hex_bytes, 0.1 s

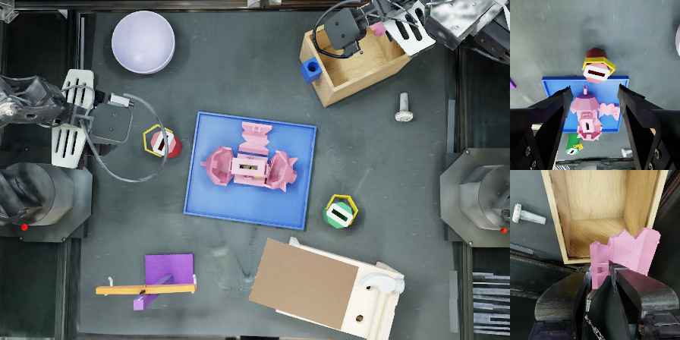R 216 655 293, 16 98 10, -42 -2 91, 16. L -271 670 115, 26 96 -4, 15 0 99, 46. Camera 853, -3 100 7, 100 3 0

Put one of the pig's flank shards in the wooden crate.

7FF804822800800800FFF8008008008008008003EE
